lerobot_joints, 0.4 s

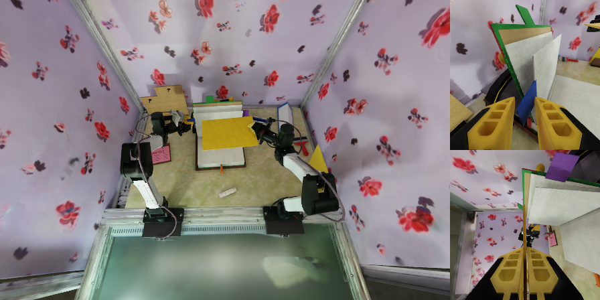R joints 8 77 40 35 -46 87, 362 -135 276, 59 81 -3, -1 -3 -100, 3. L joints 2 107 61 26 57 18, 471 180 192, 54 -82 -19, -84 -55 -3, 27. Camera -167 -2 963, 50 -1 -86, -2 -100 0
{"right_j1.pos": 7.9, "right_j2.pos": 77.2, "right_j3.pos": 39.8, "right_j4.pos": 34.5, "right_j5.pos": -46.4, "right_j6.pos": 86.9, "right_grip.pos": 3, "left_j1.pos": 1.9, "left_j2.pos": 107.3, "left_j3.pos": 61.3, "left_j4.pos": 26.3, "left_j5.pos": 56.7, "left_j6.pos": 18.2, "left_grip.pos": 29}

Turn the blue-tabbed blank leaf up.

{"right_j1.pos": 10.4, "right_j2.pos": 86.2, "right_j3.pos": 36.0, "right_j4.pos": 45.3, "right_j5.pos": -43.9, "right_j6.pos": 84.3, "right_grip.pos": 0, "left_j1.pos": 2.0, "left_j2.pos": 109.5, "left_j3.pos": 64.6, "left_j4.pos": 24.8, "left_j5.pos": 57.0, "left_j6.pos": 11.5, "left_grip.pos": 28}
